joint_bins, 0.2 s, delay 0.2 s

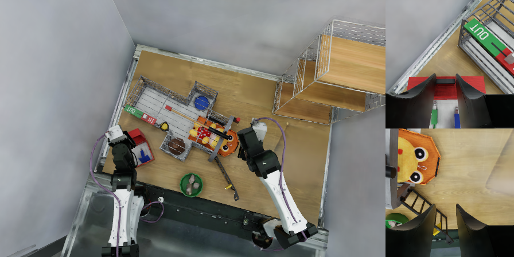R joints 37 100 101 -72 16 31, 307 -115 197, 40 -4 -91, 3 -100 6, 32. L joints 16 44 31 -11 -19 -8, 258 433 165, 73 55 -39, 60 -80 0, 30. Camera 172 93 1117, 19 4 -98, 23 -97 0

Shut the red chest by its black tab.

127 126 102 153 130 132 83 121 117 126 117 122 125 87
